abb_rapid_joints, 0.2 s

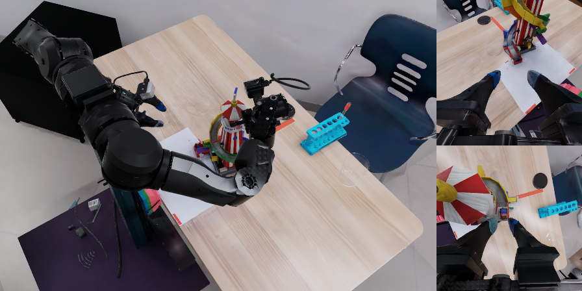R joints 66 35 -68 74 64 39 -59, 376 -71 227, 19 45 -87, 95 -30 5, 21. L joints 25 -71 38 111 -42 8 -11, 202 147 147, 66 -51 -55, -61 -79 0, 51. Camera -98 -572 1094, 33 47 -82, 83 -56 1
T_ROB_R: MoveAbsJ [65.8,34.7,-68.0,73.9,63.9,38.5,-59.5], vmax, fine, tool0;
T_ROB_R: g_MoveTo 21.3;
T_ROB_L: MoveAbsJ [24.7,-71.2,38.1,111.2,-42.1,8.2,-11.4], vmax, fine, tool0;
T_ROB_L: g_MoveTo 50.9;

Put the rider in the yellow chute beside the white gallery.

T_ROB_R: MoveAbsJ [64.8,36.9,-67.4,75.1,62.8,39.9,-56.7], vmax, fine, tool0;
T_ROB_R: g_MoveTo 21.0;
T_ROB_L: g_MoveTo 52.3;
